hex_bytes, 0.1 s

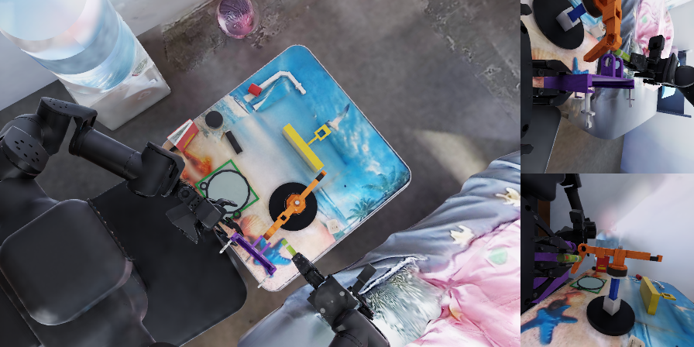R 98 1323 -67, -66 18 72, 23 97 -4, 14. L -69 1374 -10, 65 50 -57, -66 -1 -75, 23. Camera 1497, 0 99 12, 100 0 0

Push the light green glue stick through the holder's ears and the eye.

7F27F780283B80880DFFF800800800800800800FEC
